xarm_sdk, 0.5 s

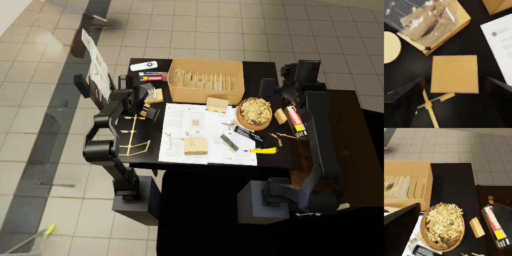R 350 -271 273, 75 1 -66, 1 -100 -1, 86. L 356 266 52, 41 -19 -89, -40 -92 1, 74. Camera -180 35 934, 46 1 -89, 4 -100 1
right.set_servo_cartesian([349.8, -271.2, 272.9, -179.3, -48.7, 0.1])
right.set_gripper_position(850)
left.set_servo_cartesian([356.4, 265.7, 52.3, 179.1, -26.8, -23.3])
left.set_gripper_position(728)

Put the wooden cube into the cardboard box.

left.set_servo_cartesian([366.6, 260.8, 29.4, 179.1, -26.6, -23.1])
left.set_gripper_position(757)
